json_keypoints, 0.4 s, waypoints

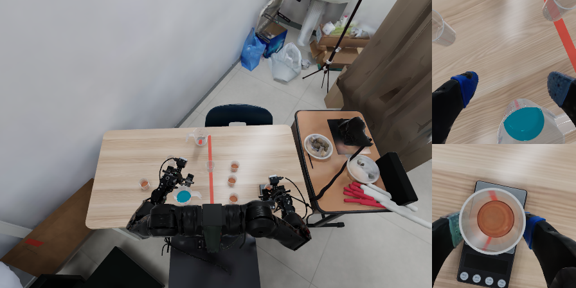R 243 -312 60, 57 10 -82, 18 -98 1, 49. L 308 137 137, 52 -24 -82, -41 -91 0, 70. Camera -171 5 1276, 50 -3 -87, -3 -100 2
{"right": {"points": [174.9, -324.4, 158.2, 236.8, -278.3, 60.0, 249.4, -346.4, 60.4]}, "left": {"points": [245.9, 165.9, 235.2, 289.6, 96.4, 136.8, 326.6, 178.2, 136.5]}}

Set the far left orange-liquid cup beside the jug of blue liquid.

{"right": {"points": [177.3, -307.5, 174.8, 238.7, -262.8, 76.2, 251.1, -328.2, 76.7]}, "left": {"points": [245.9, 165.9, 235.2, 289.4, 96.2, 136.7, 326.6, 178.3, 136.4]}}
